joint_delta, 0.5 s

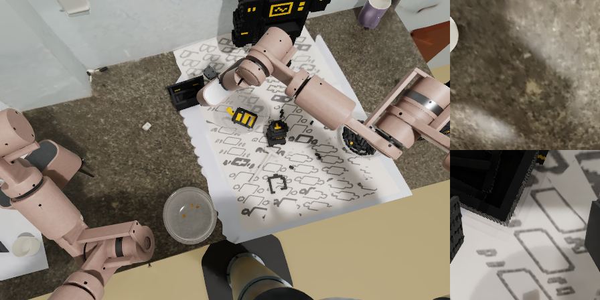R joints -27 105 46 -36 24 65 10, 641 -3 80, 45 18 -87, 46 -89 5, 62. L joints -128 -107 85 -103 25 138 -29, 424 407 122, 0 -2 -100, 66 -75 1, 82. Camera 214 64 833, 29 -7 -96, -25 -97 0

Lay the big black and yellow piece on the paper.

R583483533565595745245499
